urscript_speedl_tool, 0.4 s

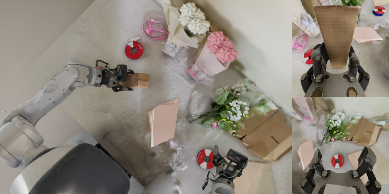R 343 1165 -75, 35 58 74, 90 2 -44, 121. L -65 1222 230, 87 48 -2, -5 6 -100, 63. Camera 1368, 0 99 13, 100 0 0

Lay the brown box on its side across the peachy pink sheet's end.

speedl(in_tool([0.000, 0.000, 0.000, 0.00, 0.00, 0.00]), a=5) # right
rq_move(0) # right
speedl(in_tool([0.042, 0.000, 0.071, -0.20, -0.61, 0.20]), a=5) # left
rq_move(135) # left
